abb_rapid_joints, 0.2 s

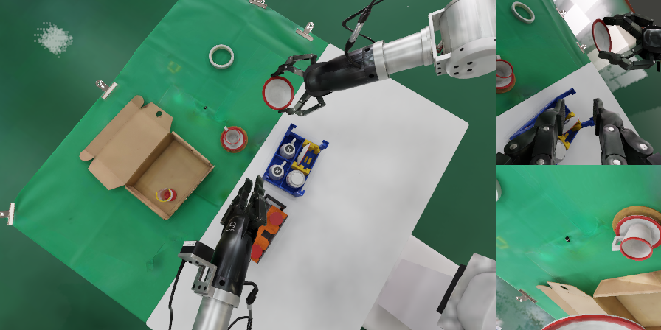R joints 36 65 -128 104 71 -29 -122, 493 -188 283, 65 43 -62, -70 65 -28, 85. L joints -42 -51 126 -82 -121 57 -54, 413 39 306, 26 -87 -43, -54 -50 68, 28. Camera 402 84 886, 8 -13 -99, -83 -55 0
T_ROB_R: MoveAbsJ [36.3,64.7,-128.3,104.3,70.7,-28.9,-122.0], vmax, fine, tool0;
T_ROB_R: g_MoveTo 85.5;
T_ROB_L: MoveAbsJ [-42.2,-50.6,126.0,-81.7,-120.8,57.2,-54.3], vmax, fine, tool0;
T_ROB_L: g_MoveTo 28.4;

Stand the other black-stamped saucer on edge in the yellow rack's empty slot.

T_ROB_R: MoveAbsJ [35.0,64.3,-129.7,106.1,71.5,-25.9,-127.6], vmax, fine, tool0;
T_ROB_R: g_MoveTo 71.1;
T_ROB_L: MoveAbsJ [-44.4,-49.4,126.9,-79.4,-120.8,59.4,-55.7], vmax, fine, tool0;
T_ROB_L: g_MoveTo 26.6;
